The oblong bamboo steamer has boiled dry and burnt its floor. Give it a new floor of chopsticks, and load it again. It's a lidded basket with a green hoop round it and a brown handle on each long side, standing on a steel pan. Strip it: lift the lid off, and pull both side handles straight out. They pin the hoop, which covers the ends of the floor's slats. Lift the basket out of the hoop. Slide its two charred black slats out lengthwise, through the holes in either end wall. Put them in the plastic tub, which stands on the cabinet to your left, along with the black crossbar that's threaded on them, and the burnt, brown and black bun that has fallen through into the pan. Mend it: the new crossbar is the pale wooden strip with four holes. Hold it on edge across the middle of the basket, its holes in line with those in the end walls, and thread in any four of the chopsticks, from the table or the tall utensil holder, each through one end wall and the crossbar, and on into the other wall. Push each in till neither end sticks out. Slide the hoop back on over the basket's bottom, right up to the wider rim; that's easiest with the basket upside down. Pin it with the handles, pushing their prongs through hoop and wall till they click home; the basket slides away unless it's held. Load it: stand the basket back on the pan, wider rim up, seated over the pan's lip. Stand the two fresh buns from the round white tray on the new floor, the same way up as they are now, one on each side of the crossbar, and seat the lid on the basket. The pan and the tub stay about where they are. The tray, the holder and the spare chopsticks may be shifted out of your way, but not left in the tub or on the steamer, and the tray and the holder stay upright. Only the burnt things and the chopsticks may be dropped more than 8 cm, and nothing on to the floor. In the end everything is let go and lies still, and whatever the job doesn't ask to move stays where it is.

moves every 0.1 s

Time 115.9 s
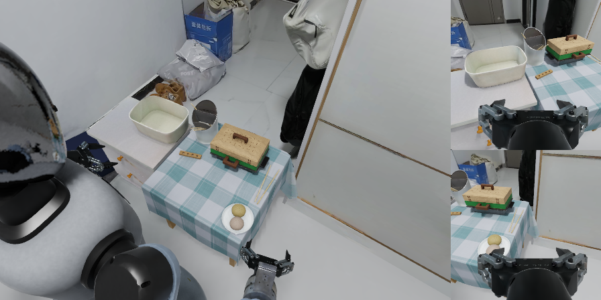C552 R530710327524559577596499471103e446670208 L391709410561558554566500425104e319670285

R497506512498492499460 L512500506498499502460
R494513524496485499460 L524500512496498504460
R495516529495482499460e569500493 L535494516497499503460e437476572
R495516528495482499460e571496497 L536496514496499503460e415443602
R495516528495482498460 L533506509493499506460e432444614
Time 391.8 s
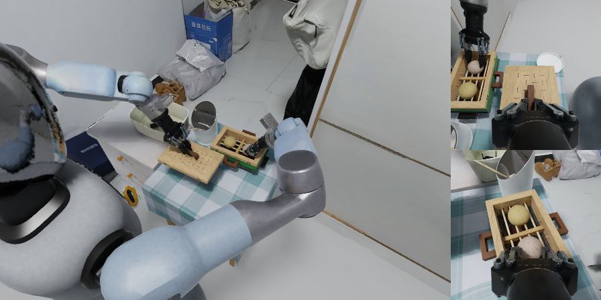C552 R520731435460582541571499570044e537627324 L465706408551582474454500411014e341617413

hold
hold
R501501500500500500518
R501501500500500500518
R501500500500500500513
hold
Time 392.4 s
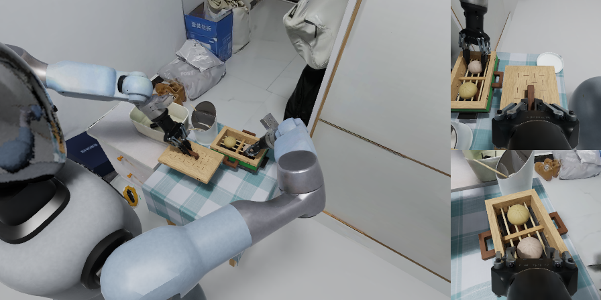C552 R520731435460582541571499570061e537627324 L465706408551582474454500411014e341617413

hold
hold
R500486500 L500500500500499501490
R500471499
R505469490501501500500
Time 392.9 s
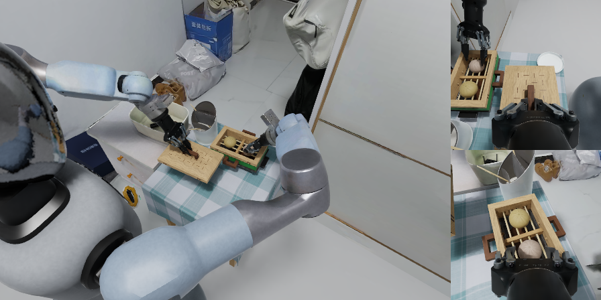C552 R520725434461582541571499570061e539624321 L464706408551582474455500411014e342616413

R507476480502502501500
R508489470502503502500
R506495467502503503500e518501457 Le504491501
R506499465502503503500e516504456 L514502505e517491506
R506499467503504503500 L526503511
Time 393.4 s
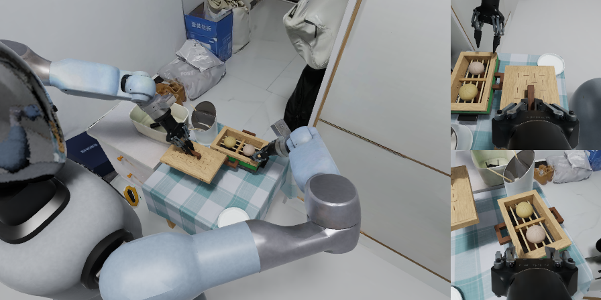C552 R526720419461579547576499565061e547621302 L468706409551582474454500411014e346614415

R505500467503503503500 L532504516
R506503466502503502500 L531505517
R508508466502504502500 L531505516
R507510466502503503500 L532504516
R507514466502503502500 L532504517
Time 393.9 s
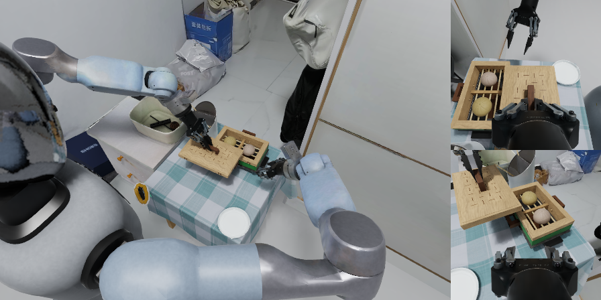C552 R530722404461575553579499561061e550621285 L483707415551582474454500411014e362615418

R508515468502503502500e501511466 L531505518
R506516467501503502500e499512468 L529505520
R507514469502504502500 L529505521
R503507483502502502500 L528506524
R501503494 L526506526
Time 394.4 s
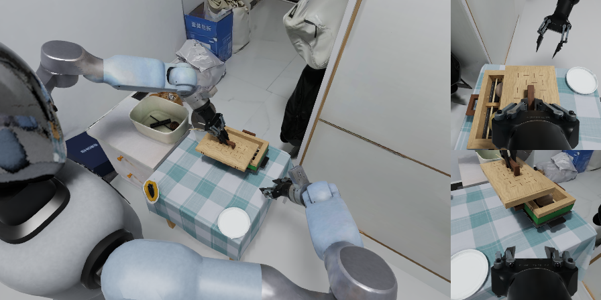C552 R534728390462572557582499557061e550625271 L499708423551582473454500411014e379618419

L522506527
L518506524
L514506520
L506505513
L504504511
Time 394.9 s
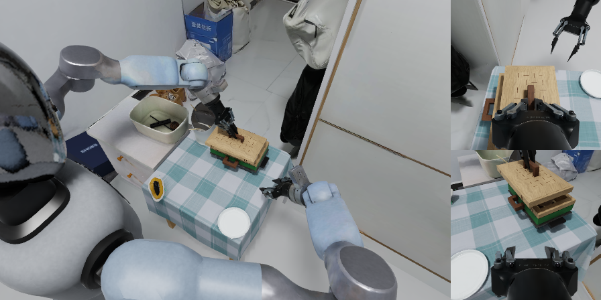C552 R534728390461572557582499557061e550625271 L508710433551582474454500411014e391621418

L505505510
L506505509e510511498
L504505509e507510498
L504503507
L504502506500500499490
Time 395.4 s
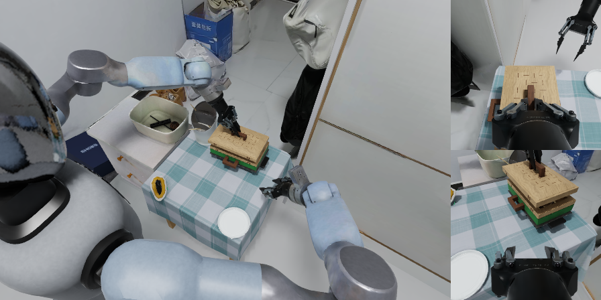C552 R534728390461572558582499557061e550625271 L511710436551582474454500411014e395624417

L503502506
L503503506
L503503505
L501503503
L499503502
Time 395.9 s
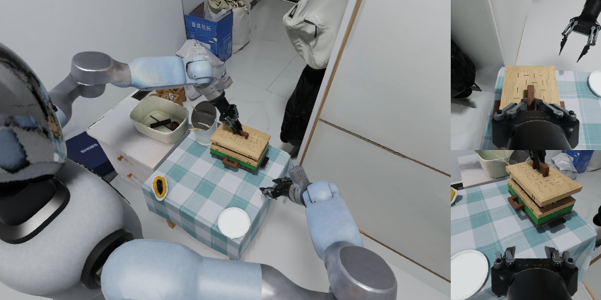C552 R534728390461572558582499557061e550625271 L513711438552582474454501411014e398625416

L499503501
L499502501
L499502500
L499502500
L499502501
L499502501
L499502500
L499502500
L499502500
L499502500
L499502500
L499507501
L499511501
L499509501
L499508502499500501490
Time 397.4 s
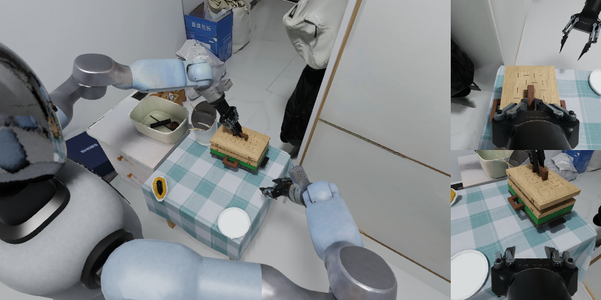C552 R534728390461572558582499557061e550625271 L513713438552582474454500411014e398626416

L499508502
L498508502
L498506501
L499505501
L500506501
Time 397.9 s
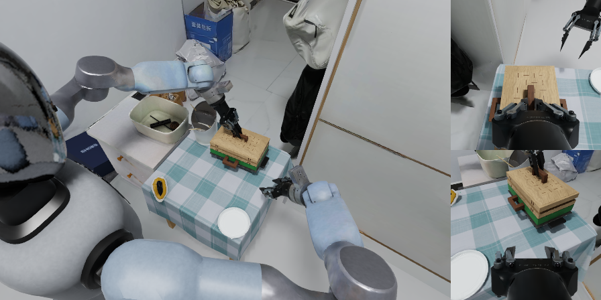C552 R534728390461572558582499557061e550625271 L512715438551582473454500411014e400627415

L500507501
L499507501e499509499
L498506502e499509500
L500502500
L499501501
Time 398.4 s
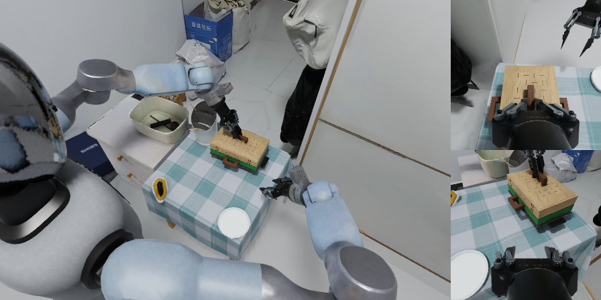C552 R534728390461572558582499557061e550625271 L513718438551582473454500411014e400630415

L499501501
L499501501
L499501501
L499501501
L499501501
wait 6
L500501501500500500532
L500501501500500500532
L500500499500500500526
L500501497500501500508
L500500497
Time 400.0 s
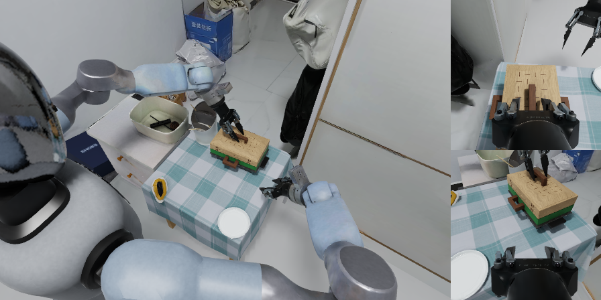C552 R534728390461572558582499557061e550625271 L512718439551582474455500411044e399630415

L501500497
L501500498
L501500498
L498488499
L495475500
L491467504
L490467504
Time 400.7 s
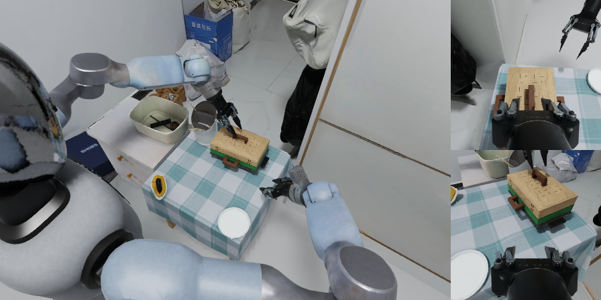C552 R534728390461572558582499557061e550625271 L510711440551582473455500411044e396626416

L487470504
L487470505
L486470506e483491504
L486471506e483492503
L488470504
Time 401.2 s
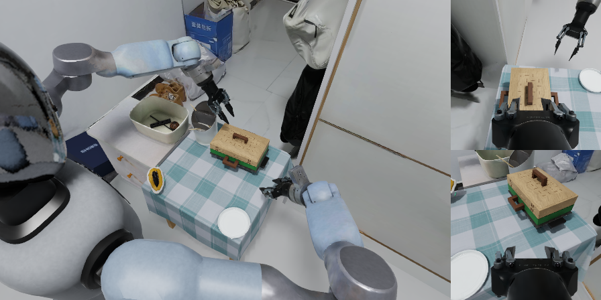C552 R534728390461572558582499557061e550625271 L501695445551582473454499411044e387620418

L487470505
L493481503
L499493500
L500500496
L500500496
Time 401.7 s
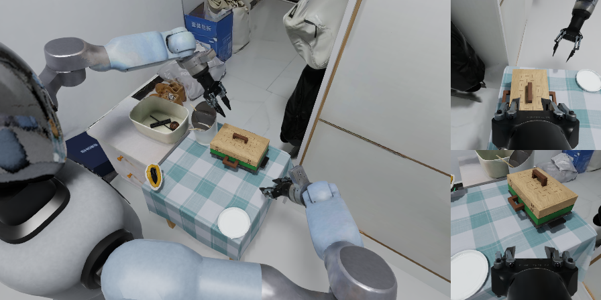C552 R534728390461572558582499557061e550625271 L498689446551582473454500411044e384616419

L500500497
hold
hold
hold
hold
hold
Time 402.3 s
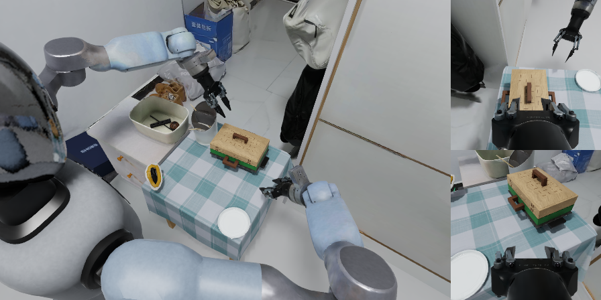C552 R534728390461572558582499557061e550625271 L498689446551582473454500411044e384616419

hold
hold
hold
hold
hold
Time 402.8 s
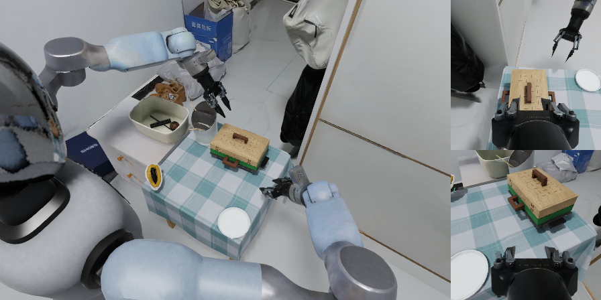C552 R534728390461572558582499557061e550625271 L498689446551582473454500411044e384616419

hold
hold
hold
hold
hold
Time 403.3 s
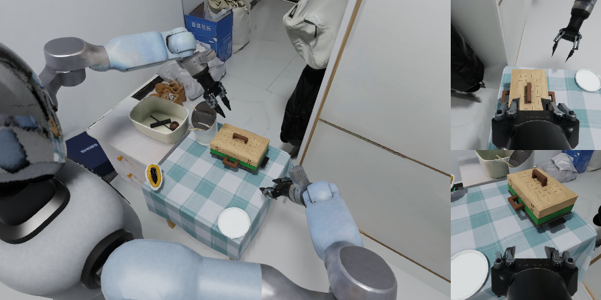C552 R534728390461572558582499557061e550625271 L498689446551582473454500411044e384616419

done
